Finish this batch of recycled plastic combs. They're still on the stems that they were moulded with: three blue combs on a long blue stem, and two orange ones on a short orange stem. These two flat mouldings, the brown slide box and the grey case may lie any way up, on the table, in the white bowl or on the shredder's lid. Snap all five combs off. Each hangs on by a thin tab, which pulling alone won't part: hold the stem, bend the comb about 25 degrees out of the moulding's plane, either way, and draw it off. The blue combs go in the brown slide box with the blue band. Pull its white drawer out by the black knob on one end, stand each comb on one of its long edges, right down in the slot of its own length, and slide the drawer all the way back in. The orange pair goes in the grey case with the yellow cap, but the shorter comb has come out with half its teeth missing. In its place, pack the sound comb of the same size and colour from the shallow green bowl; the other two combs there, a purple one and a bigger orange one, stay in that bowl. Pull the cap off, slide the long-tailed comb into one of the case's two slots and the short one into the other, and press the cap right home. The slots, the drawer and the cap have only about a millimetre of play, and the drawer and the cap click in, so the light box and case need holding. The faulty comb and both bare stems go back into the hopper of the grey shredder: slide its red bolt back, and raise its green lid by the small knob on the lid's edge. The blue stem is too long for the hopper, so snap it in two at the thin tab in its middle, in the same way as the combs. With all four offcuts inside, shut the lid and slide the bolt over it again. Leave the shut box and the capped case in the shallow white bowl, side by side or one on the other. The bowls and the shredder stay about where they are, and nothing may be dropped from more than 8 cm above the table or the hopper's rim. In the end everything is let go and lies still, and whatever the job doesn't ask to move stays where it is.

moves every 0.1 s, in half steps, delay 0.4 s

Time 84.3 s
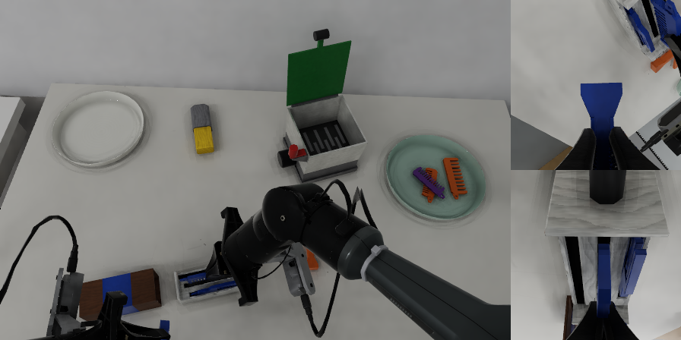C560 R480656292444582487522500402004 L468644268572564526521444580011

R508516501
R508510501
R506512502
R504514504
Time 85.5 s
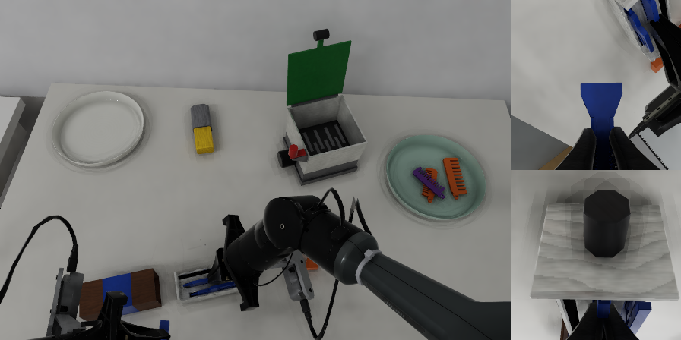C560 R480662292444582487522500402004 L468644268572564526521444580011

hold
hold
R500500500500498500514
R500500500500498500506
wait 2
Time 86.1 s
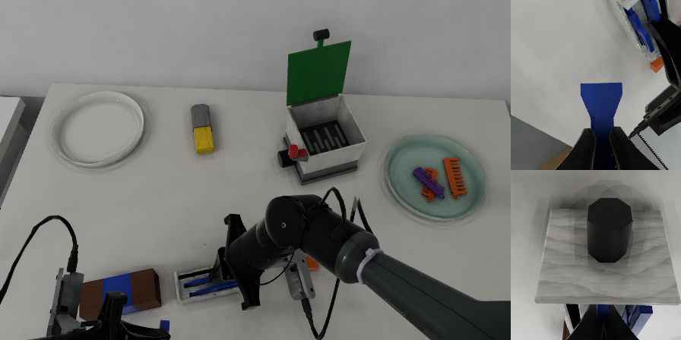C560 R481662292444582487522500402004 L468644268572564526521444580011

hold
hold
hold
R498470498500502502500 L499484510519512509490
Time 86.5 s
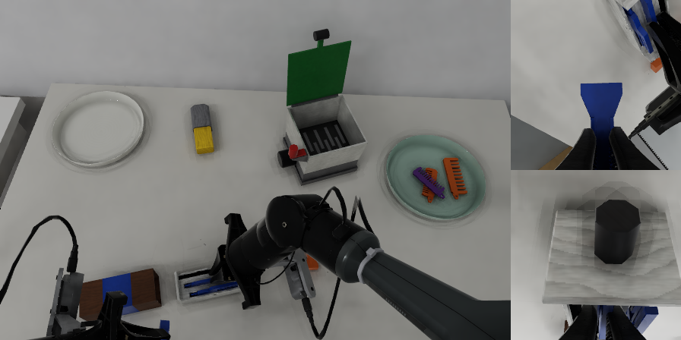C560 R481662293444582488522500402010 L468644268572564526521444580011

R496442498500504504500 L495470522535522516490
R488426497499518514526 L492456533552530523490
R484418497500528524526 L490452535558536526490
R487426491496542530513 L488452533558538530490
R491434487492552535500 L488454531558538532490
R501434480488558535500 L486458527556538534490
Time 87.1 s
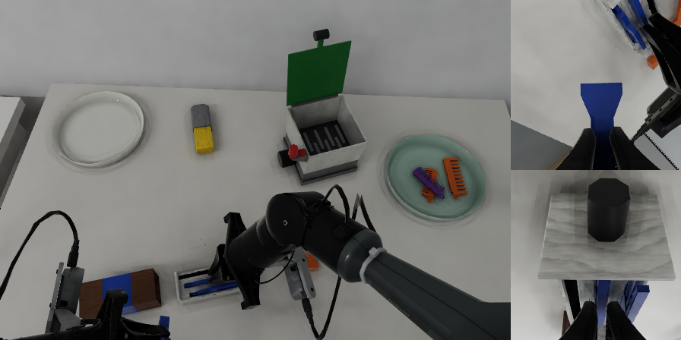C560 R480658292443581487521499402016 L468642269571564527527438574011

R506430474486560535500 L484460525556538534490
R512422469484556535500 L481462523557536536490
R516420467486554535500 L481462523557536538490
R514428473488542531500 L478466524555536540490
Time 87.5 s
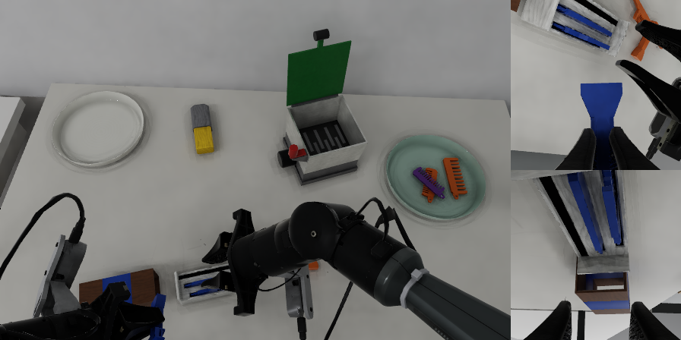C560 R479646290430571500499499400035 L466635273568566531550427546011

R513438479492534527500 L474466528555536540490
R507462489495522516500 L472470528555538542490
R504482498497514510500 L470470528553538543490
R502498502496510504500 L468474528553538545490
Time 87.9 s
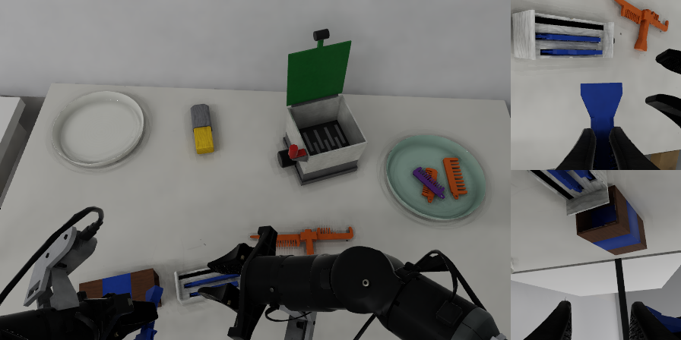C560 R481633284420557518471489405035 L465632274564570531570430515011

R500506504498506500500 L468474530551538545490
R498508506 L466476532551538547490
R498508506 L464476534551538547490
R498508506 L462476537549538547490
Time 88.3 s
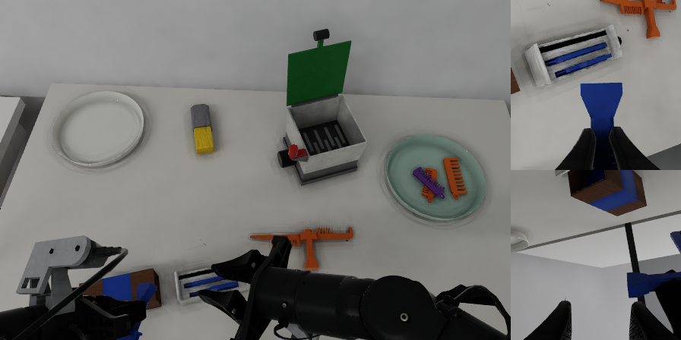C560 R483625281417550525463484409035 L461630274557575533582446482011

R498508506 L460476539549538547490
R498508504 L461476541549540549490
R498508504 L461478543549540549490
R498506504 L461476545549542549490
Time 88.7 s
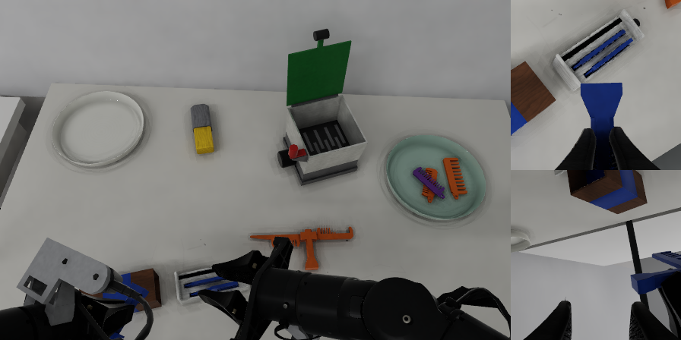C560 R483625281417549526462483409035 L457630274547582534584471453011

R500506502 L461474551549542549490
L464472555549544549490
L466470556547544547490
L468468558547546547490
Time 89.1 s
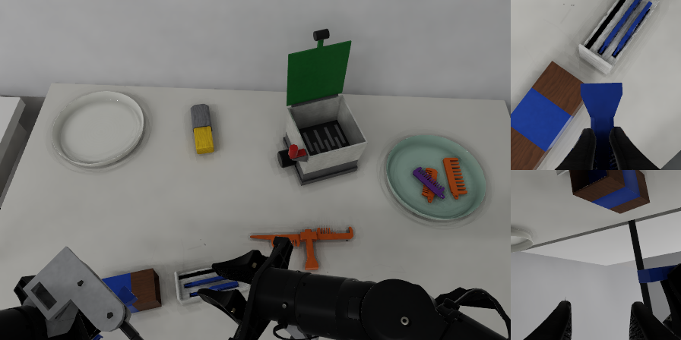C560 R483625281417549527461483410035 L452632274535587534572498431011

L470468558545548549490
L472470560545550551490
L472472562543554551490
L476472562541554549490
